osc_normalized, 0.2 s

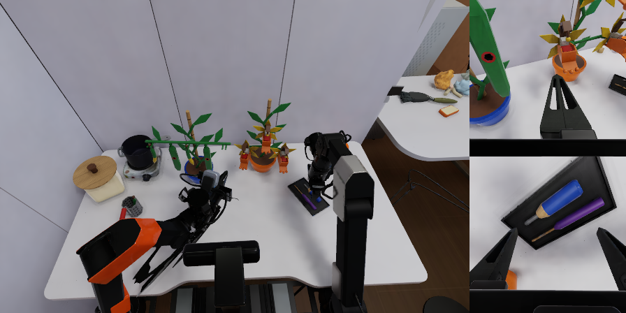R 376 -307 56, 0 0 -100, -99 13 0, 93. L 366 9 178, 91 -41 -9, -41 -91 3, 0. Camera -88 -18 814, 64 -1 -77, -2 -100 -1

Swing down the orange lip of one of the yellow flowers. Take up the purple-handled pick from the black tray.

[0.000, 0.004, 0.000, -0.007, -0.001, 0.088, -1.00, 0.028, -0.112, -0.023, 0.013, -0.030, -0.054, 1.00]
